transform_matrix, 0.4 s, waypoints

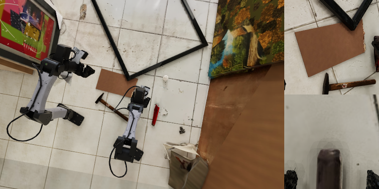R 343 -134 28, 36 4 -93, 11 -99 0, 69. L 317 202 238, 34 -42 -84, -1 -90 44, 94. Camera 259 -185 1302, 8 4 -100, 50 -87 0
right matrix: 0.927 0.106 0.360 0.343 0.099 -0.994 0.038 -0.134 0.362 0.001 -0.932 0.028; gripper: 0.069
left matrix: 0.939 -0.008 0.343 0.317 0.146 -0.896 -0.420 0.202 0.310 0.445 -0.840 0.238; gripper: 0.094

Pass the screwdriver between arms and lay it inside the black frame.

right matrix: 0.927 0.098 0.363 0.346 0.089 -0.995 0.042 -0.132 0.365 -0.007 -0.931 0.023
left matrix: 0.939 -0.006 0.343 0.317 0.147 -0.895 -0.420 0.202 0.310 0.445 -0.840 0.238
